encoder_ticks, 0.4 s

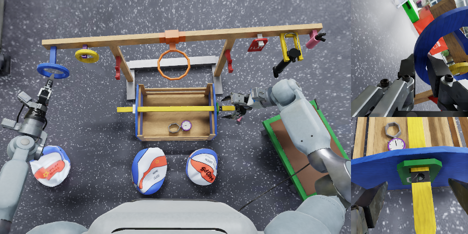R joints -33 44 -15 66 7 6 -68, 446 -217 166, 0 64 -77, 100 -1 0, 77. L joints 86 -37 -33 -83 -111 3 24, 529 483 346, 98 -17 -13, 3 -51 86, 15. Camera 155 -8 1213, 24 1 -97, 0 -100 -1
1673,2550,1877,2800,2130,2118,1269,77,3027,1633,1675,1104,791,2084,2326,15

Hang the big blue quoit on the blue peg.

1673,2550,1877,2800,2130,2118,1270,78,2949,1625,1714,1142,801,2101,2313,0
